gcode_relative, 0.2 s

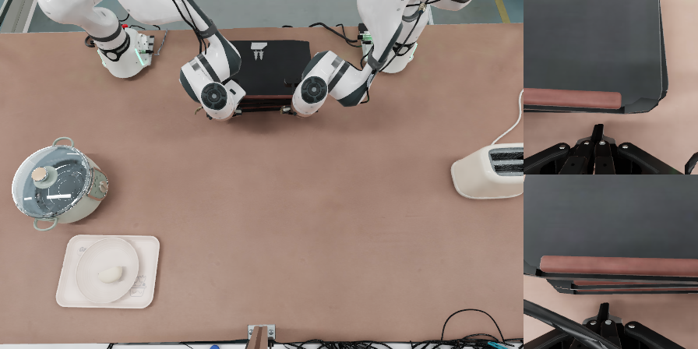R 246 -118 24, -38 -3 -92, -5 100 -1, 0. L 239 150 26, -37 -2 -93, -4 100 0, 1. Camera 854 30 1052, -34 -1 -94, 1 100 -2

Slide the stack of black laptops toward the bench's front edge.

T1 G91 G1 X-6.5 Y-1.2 Z-2.1
T2 G91 G1 X-6.1 Y-1.0 Z-2.3 A0.0 B0.0 C0.0 S0.4
